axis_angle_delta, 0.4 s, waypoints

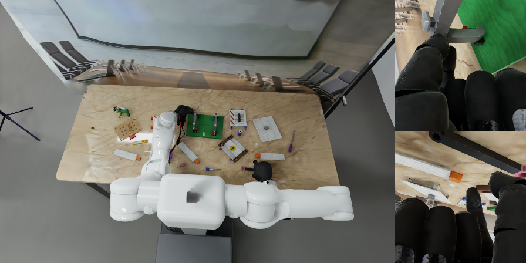R 280 -322 54, 37 43 -83, -93 26 -28, 23, tips 9 -130 187, 11 -162 188, -3 -130 114, 11 -124 105, 25 -126 96. L 626 36 87, 27 -96 -3, 62 19 -76, 0, tips 0 152 192, -7 147 178, -25 138 99, -4 131 97, 12 130 94. Camera -166 -34 1308, 47 3 -88, 5 -100 -1

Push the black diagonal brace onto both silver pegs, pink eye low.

right position: -0.5 -0.5 -0.3; rotation: 0.68 0.34 -0.66 1.4; gripper: 2.6; thumb: 0.1 -0.1 -0.1
left position: 0.0 0.0 0.0; rotation: 0.87 0.47 -0.14 0.1; thumb: 0.0 0.0 0.0; index: 0.0 0.0 0.0
